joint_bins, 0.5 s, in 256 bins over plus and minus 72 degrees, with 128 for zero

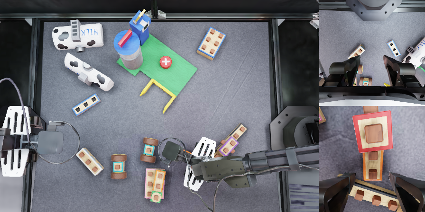R joints 14 9 27 -2 51 37, -80 -129 26, 0 1 -100, 92 -38 -1, 53. L joints -5 -37 36 1 89 -4, -7 304 206, 0 -4 -100, 100 0 0, 53. Camera 2 -9 844, 12 0 -99, 0 -100 0

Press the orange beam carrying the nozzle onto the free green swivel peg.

128 131 129 128 125 128 255 128 128 128 128 128 128 255
